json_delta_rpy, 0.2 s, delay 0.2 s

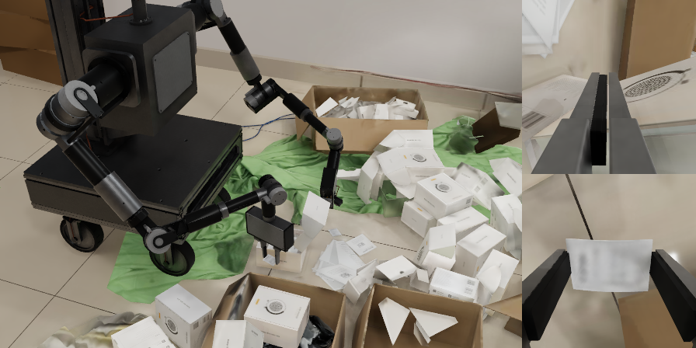R 435 -102 123, 4 4 -100, 95 -33 3, 43. L 548 104 147, 9 -87 -49, 5 -49 87, 0. Camera 874 -1413 1387, -28 78 -56, 94 34 0

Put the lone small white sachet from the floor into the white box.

{"right": {"position": {"x": -2.0, "y": 31.8, "z": 21.9}, "rotation": {"roll": 4.5, "pitch": -1.9, "yaw": -3.9}, "grip": 0.47}}
